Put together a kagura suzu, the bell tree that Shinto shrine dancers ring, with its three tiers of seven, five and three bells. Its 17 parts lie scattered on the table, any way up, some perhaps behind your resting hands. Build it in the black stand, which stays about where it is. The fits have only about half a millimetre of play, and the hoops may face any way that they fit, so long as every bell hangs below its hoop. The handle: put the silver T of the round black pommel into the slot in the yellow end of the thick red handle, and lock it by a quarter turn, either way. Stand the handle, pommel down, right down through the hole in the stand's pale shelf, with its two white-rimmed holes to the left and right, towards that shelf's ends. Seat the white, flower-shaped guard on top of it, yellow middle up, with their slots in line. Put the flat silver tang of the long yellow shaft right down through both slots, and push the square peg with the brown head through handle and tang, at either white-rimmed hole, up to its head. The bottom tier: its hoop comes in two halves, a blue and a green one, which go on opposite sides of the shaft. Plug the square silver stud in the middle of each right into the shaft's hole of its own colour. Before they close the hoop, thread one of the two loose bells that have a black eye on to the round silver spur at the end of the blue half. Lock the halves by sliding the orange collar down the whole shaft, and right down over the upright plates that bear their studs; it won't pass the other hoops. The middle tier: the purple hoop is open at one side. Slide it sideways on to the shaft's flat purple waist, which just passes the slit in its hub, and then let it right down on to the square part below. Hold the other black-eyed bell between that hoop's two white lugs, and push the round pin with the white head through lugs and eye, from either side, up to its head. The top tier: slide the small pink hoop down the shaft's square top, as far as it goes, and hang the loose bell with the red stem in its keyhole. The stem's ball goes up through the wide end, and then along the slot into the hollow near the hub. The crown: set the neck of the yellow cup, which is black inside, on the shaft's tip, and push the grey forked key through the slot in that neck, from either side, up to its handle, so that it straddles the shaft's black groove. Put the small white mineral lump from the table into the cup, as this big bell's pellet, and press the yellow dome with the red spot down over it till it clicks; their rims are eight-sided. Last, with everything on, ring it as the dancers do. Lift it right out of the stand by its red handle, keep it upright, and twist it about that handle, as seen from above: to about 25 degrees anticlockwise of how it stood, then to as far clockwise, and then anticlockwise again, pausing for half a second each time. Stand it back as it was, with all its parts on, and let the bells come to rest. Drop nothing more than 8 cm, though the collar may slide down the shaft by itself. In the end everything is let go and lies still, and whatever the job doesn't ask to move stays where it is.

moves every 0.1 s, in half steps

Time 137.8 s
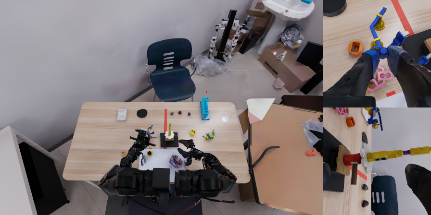C558 R519781355415511551503403525079e573737293 L474781374528552580594500467009e431738289

R496496500 L554474493502526499492
R496498500 L554472493502526499492
R497498499 L545478497503520501492
Re490508492 L536484497503514501492
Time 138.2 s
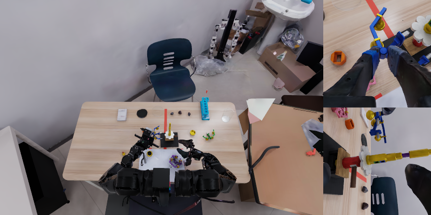C558 R518781355414510550503403525079e573737292 L482778373539553575589501454009e431738291

Re489510490 L531484498503510498492
L527486498502510496492
L523490500502506499492
L520494502
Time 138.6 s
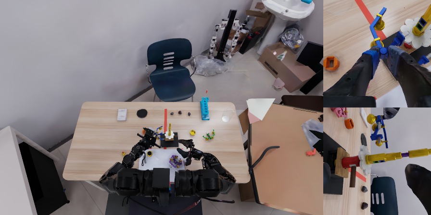C558 R518781355414510550503403525079e572738291 L487777372543552574586501450009e431738293

L520494502
L516494504
L516494504
L512496504
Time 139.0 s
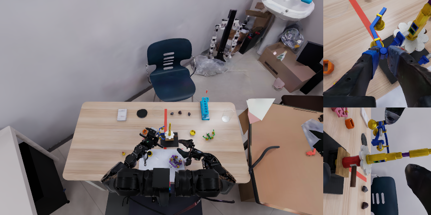C558 R518781355414510550503403525079e572738291 L490776372543552574586500449009e433739293

Re491508496 L505496504
Re491508496 L499496503
L499496503
L499496503
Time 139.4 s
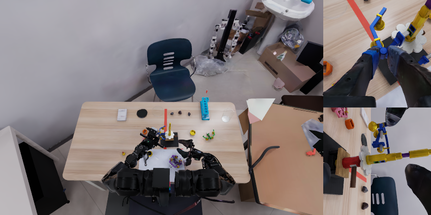C558 R518781355414510550503403525079e571739290 L491776373544551574586500449009e434739294

L499496503
L499496503
hold
hold
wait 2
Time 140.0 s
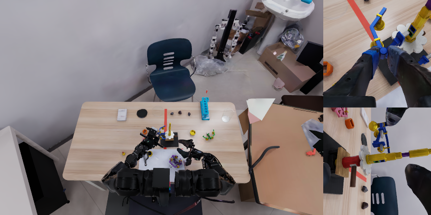C558 R518781355414510550503403525079e571739290 L491776373544551574586500449009e434739294

L504500500
L510500501504498502492
L510498501
L508500498
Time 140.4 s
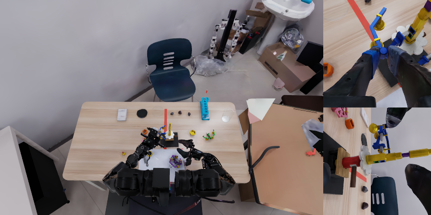C558 R518781355414510550503403525079e571739290 L491776373542551575587502450009e434740294

hold
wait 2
L503498498
L508496498
L511498498
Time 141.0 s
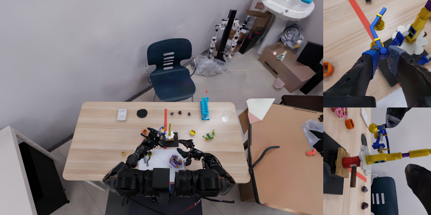C558 R518781355414510550503403525079e571739290 L492776373541551575587503450009e435740294

L512498500
L509500499
L509502499
L507502500
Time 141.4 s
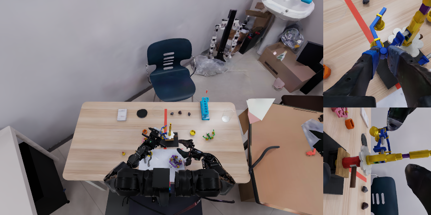C558 R518781355414510550503403525079e571739290 L494776373542551575587502450009e436740294

L504500500
hold
hold
L504498500499502503492
L509494499500502504492
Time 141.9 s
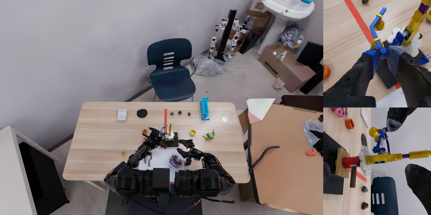C558 R518781355414510550503403525079e571739290 L494776373542551575586504450009e436741295

L510492501501500506492
L512494497500500507492
L512498497
L513502499
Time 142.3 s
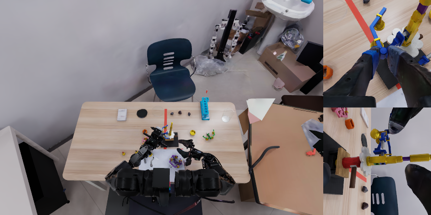C558 R518781355414510550503403525079e571739290 L496775373539553575586507450009e437741296

L513502499
L512500500
L509500499
L506500499
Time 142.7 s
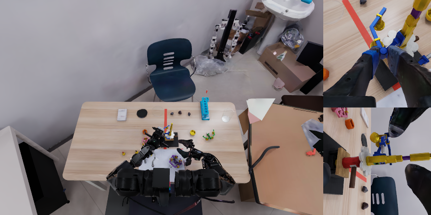C558 R518781355414510550503403525079e571739290 L497775373539553575586507450009e438742296

L504500500
hold
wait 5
L502500499499500498514
L500500500
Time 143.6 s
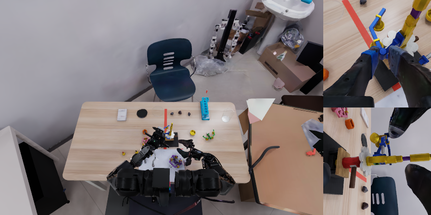C558 R518781355414510550503403525079e571739290 L498775373539553575586507450016e438742297

L500500500500500500518
L497500499501500502509
L497500499500500500505
hold
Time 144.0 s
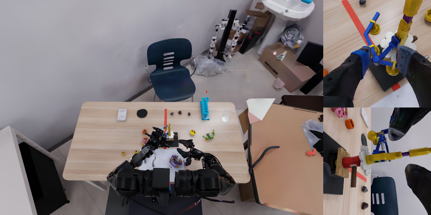C558 R518781355414510550503403525079e571739290 L498775373540553575586507450029e438741296

hold
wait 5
R511504496492512510464 L489486481
R520508490484524516464 L476474463
R523514484479528520477 L478476467500500500540
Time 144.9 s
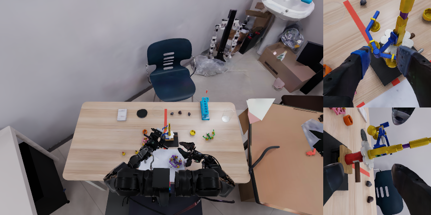C558 R520782353419508558512406530047e571739287 L496772369540552575586508449036e435740294

R521514485479530520495 L486486480500500500540
R524514486481530519500 L478482495503502498537
R524512486479530520500 L465476500505502497518
R524512486479530520500 L473482502503502498507
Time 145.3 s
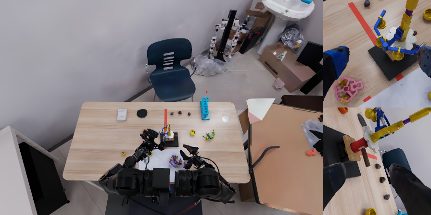C558 R524784351431507572532413538045e570740280 L491768368542550576585508448079e430737292

R522510487481530519500e483504456 L493492500
R521512485481528519500e480504456
R525512487479530520500
R527514486479530520500
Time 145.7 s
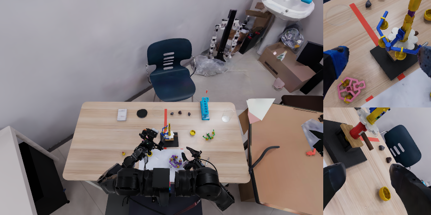C558 R529786349446509584551424541045e567740272 L490768368542550576585508448079e429737291

R524510486481530519500
R523512484481530519500
R521512485479530520500
R521512485479530520500
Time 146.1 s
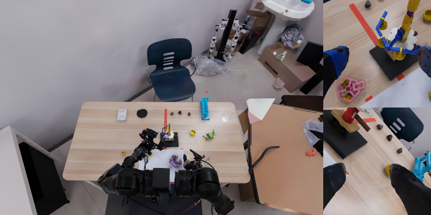C558 R534788347463516592569438538045e565739266 L490768368542550576585508448079e429737291

R522510487482528520500
R521512485482528520500
R524512486481530519500
R521510485481530519500
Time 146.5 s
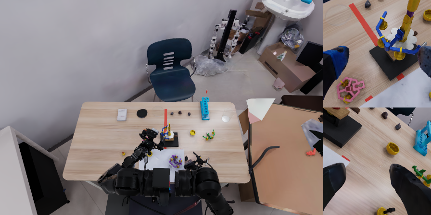C558 R538790345479524595583453530045e563739261 L490768368542550576585508448079e429737291

R524510486481530519500
R524512486480530521500
R522512487480530521500
R521510485481528519500
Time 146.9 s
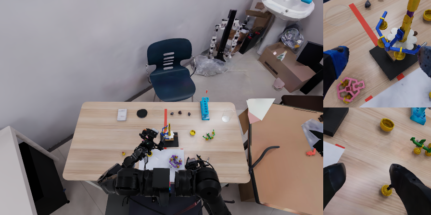C558 R543792342495535593593468517045e560737257 L490768368542550576585508448079e429737291

R521510485481528519500
R524512486481530519500
R522510487482530520500
R522510487482530520500
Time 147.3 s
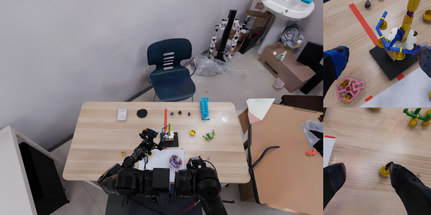C558 R547795340508548587599483501045e557737254 L490768368542550576585508448079e429737291

R524510486481530519500e476500487
R525510487483530517500e475502489
R525510487483530517500
R521510492484526516500
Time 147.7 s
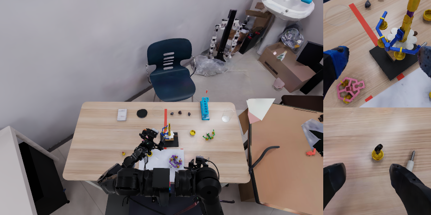C558 R552797337517561577598495483045e553737252 L490768368542550576585508448079e429737291

R518506499489522513500
R512504504495512508500
R506502506
R502508508
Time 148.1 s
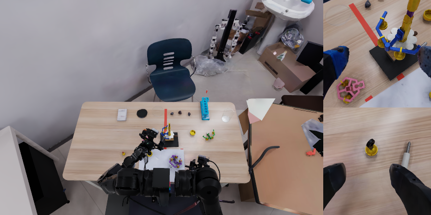C558 R554798337520565574597498476045e552738252 L490768368542550576585508448079e429737291

R500514507
R500516507
R498514508
R499516510
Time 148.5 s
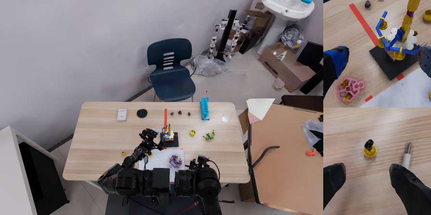C558 R554801338520565573597498475045e552739254 L490768368542550576585508448079e429737291

R500514507
R499508505
R499504503
hold
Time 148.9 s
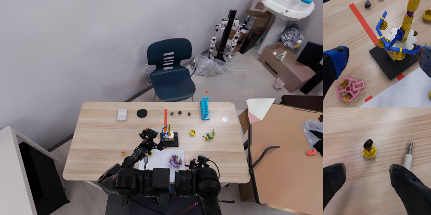C558 R555802339521565573597498475045e551740255 L490768368542550576585508448079e429737291

hold
hold
hold
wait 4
R501502502
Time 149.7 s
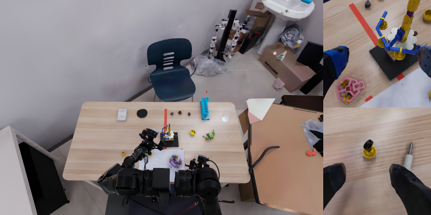C558 R555802339521565573597498475045e551740255 L490768368542550576585508448079e429737291

R501502502500498500500
R502502503
R506510506500496500500
R509516511
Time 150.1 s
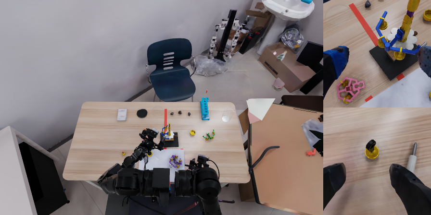C558 R554804340518565574597499476045e551740257 L490768368542550576585508448079e429737291

R512520516499496498500
R510520520
R509518518501496497500
R504510511
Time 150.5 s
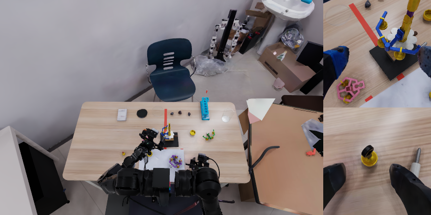C558 R555807342518565574598499478045e552742260 L490768368542550576585508448079e429737291

R505508509
R503508510
R503510512
R501512513
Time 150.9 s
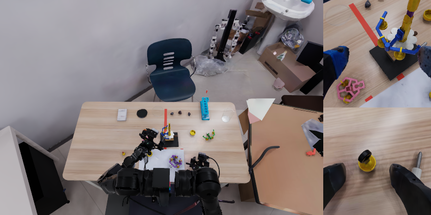C558 R556809345518565574598498478045e552743262 L490768368542550576585508448079e429737291

R501512513
R501508509
R498504504501498502460
R497502499499498503460
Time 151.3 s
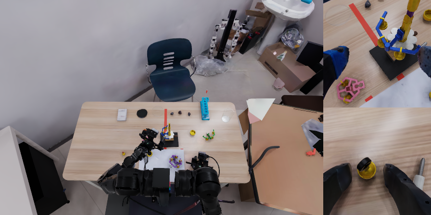C558 R557810346517564575598498479025e552744264 L490768368542550576585508448079e429737291

R499502498498500501469
R501502497500500500482
R501502497499500498482
R501502497497500499482
R502484496 L491510489498498485500
R505468492 L484520477498494469500
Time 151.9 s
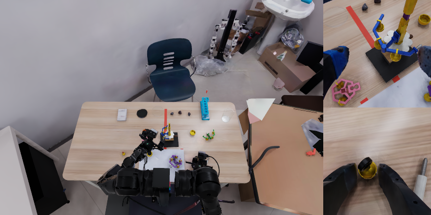C558 R556809346516565574598499480019e552744264 L491767367546546576585500448079e429736289

R507454496 L477530469496492465500
R507454496501502497490 L476532468494494466500
R498462504501496497490 L477526469496494465500
R487470510501488497490 L475526470495492464500
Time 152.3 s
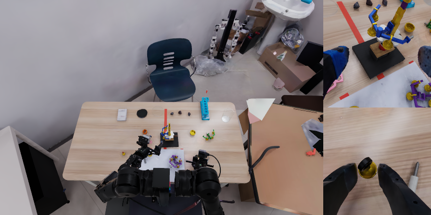C558 R555802346515566574598499481019e555742261 L488771361554534577584476452079e428735281

R471470522501476497490 L478528471493492465500
R457466533502464496490 L478528471494494466500
R449468535503460498490 L479528468495494464500
R450468537505460497490 L479528468495494464500
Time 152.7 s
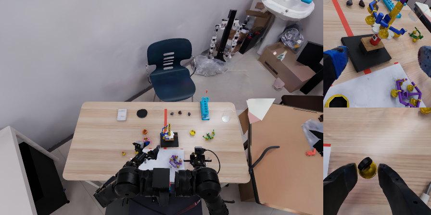C558 R547797350499566575600498503019e559741263 L484775355559521578576453455079e428735276

R451470534502460496490 L479530468493494465500
R451470534502460496490 L478528471493492465500
R458472535502464496490 L486520480495494480500
R462476530502468496490 L493512492497498495500
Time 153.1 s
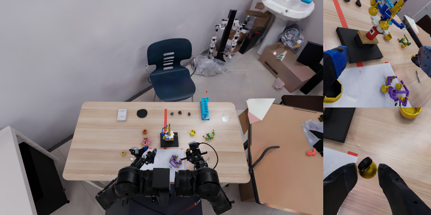C558 R538794355481567572596497529019e564741269 L481779350559513579567438460079e430736274

R474482523503478498490
R481486516503486498490
R486490511501488497490
R484492512501486497490
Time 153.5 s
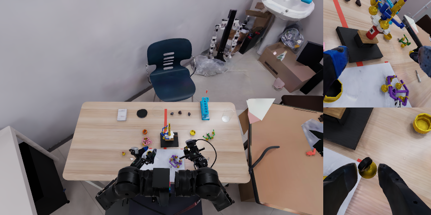C558 R533792357474567569592496539019e565742273 L481779350559513579567438460079e430736274

R471484522502476499490
R458480527501464497490
R455476534502462496490
R453476535502462496490 Le492496510
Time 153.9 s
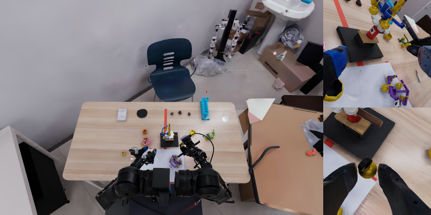C558 R524788362459567561580495560019e566742280 L481779350559513579567437460079e430736274

R454478532501466497490 Le490496511
R461480528501470497490
R466484525502476499490 L498500504
R479490515502488499490
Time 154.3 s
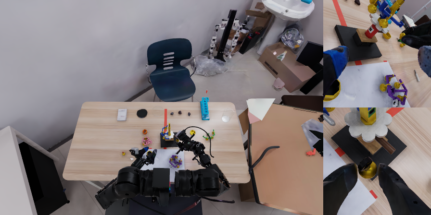C558 R518785366449568553567493574019e566742289 L481779350560513579567437460079e429736275

R483494510502492499490
R479496508500490500490
R483494506501492502490
R484496505
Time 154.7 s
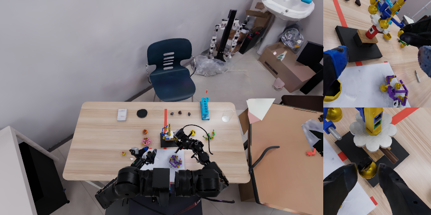C558 R515785367447569550564493577019e565743292 L481779350559513579567437460079e429736275

R484500500
R479498501
R482498501 Le492496510
R483498503 Le492494510
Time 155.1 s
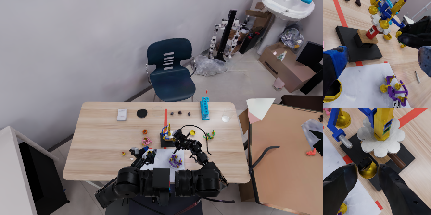C558 R512785366446568549563494577019e563743292 L481779350559513580567437460079e429736276

R485498502
R490496503
R498496504
R498496504
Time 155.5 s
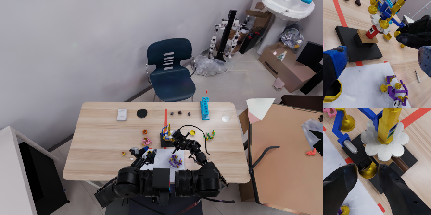C558 R510785366446568549563494577019e563744292 L481779350560513579567437460079e428735276

R498496504
R498496504
hold
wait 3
R496498500499502498490
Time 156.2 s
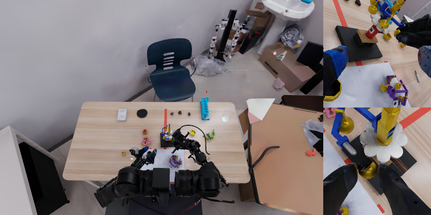C558 R510785366447569550564494577019e562744293 L481779350559513579567437460079e428735277

R490496499
R488494500
R493494500
hold
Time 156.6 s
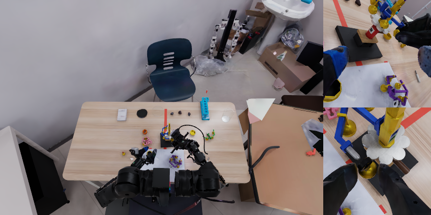C558 R509785366447569550564494576019e561744293 L481779350559513579567437460079e428735277

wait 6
R499502498
R498502497499502498490
R496500498
R493498500501500497490
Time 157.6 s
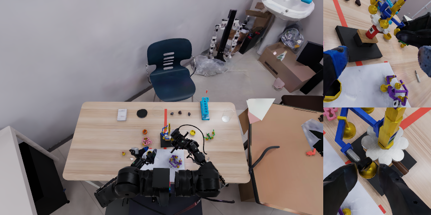C558 R509784367449569550565493576019e561744293 L481779350559513579567437460079e428735277

R493500500500498496490
R492500498500498496490
R491500501
R489498502
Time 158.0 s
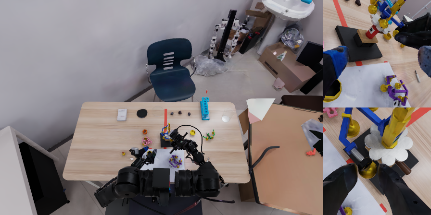C558 R508785366450571550564492576019e560744293 L481779350559513579567437460079e428735277

R491500501
R493502500
R494502501
R496500500
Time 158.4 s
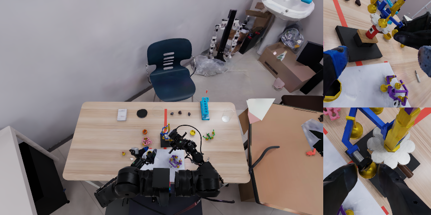C558 R507785366450571550564491577019e560745293 L481779350559513579567437460079e428735277

hold
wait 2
R499504498498504501490
R495504496498508501490
R492504495498508501490
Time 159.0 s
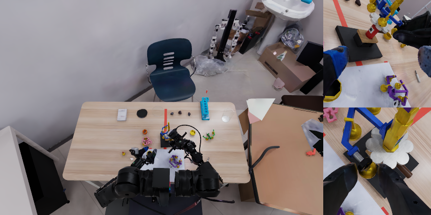C558 R506785367452571552567491574019e559745293 L481779350559513579567437460079e428735277

R490502495499506503490
R491502496
R491502496
R490500499
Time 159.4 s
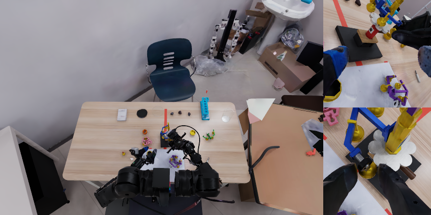C558 R505785366452570553568492573019e558745293 L481779350559513579567437460079e428735277

R491500501
R493500500
hold
hold
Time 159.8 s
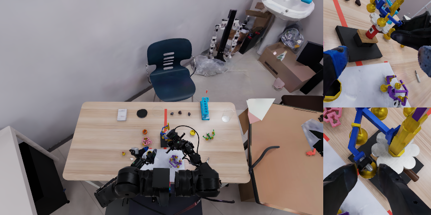C558 R504785366452570552568493573019e557746293 L481779350559513579567437460079e428735277

hold
R500500500500500500514
R500498504
R500498504500500500519
R499498503500500500509
